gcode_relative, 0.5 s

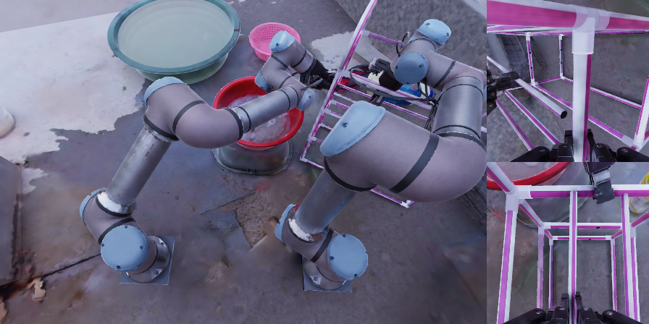R 534 -470 391, 0 13 -99, 88 -46 -6, 8. L 636 -358 371, -4 -79 -61, 29 58 -76, 16. Camera -123 -11 1128, 48 0 -88, 3 -100 2

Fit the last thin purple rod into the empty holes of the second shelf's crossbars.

T1 G91 G1 X0.1 Y0.2 Z-6.3 A0.0 B0.0 C0.0 S0.2
T2 G91 G1 X0.0 Y0.0 Z0.0 A0.0 B0.0 C0.0 S0.0
